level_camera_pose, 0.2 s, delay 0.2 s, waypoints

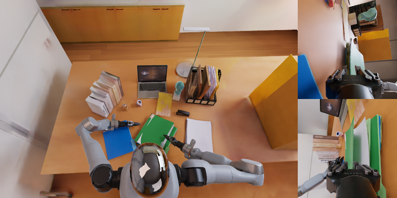R 142 1266 429, -72 34 60, 30 94 -18, 18. L -78 1306 552, 97 21 10, 22 -97 -13, 26. Camera 1361, 1 85 53, 100 -1 0
R536817357428534560530594482018 L480826388597521510522403487026

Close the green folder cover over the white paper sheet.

R538820355430542558536591478027 L480827388597521510523403487027
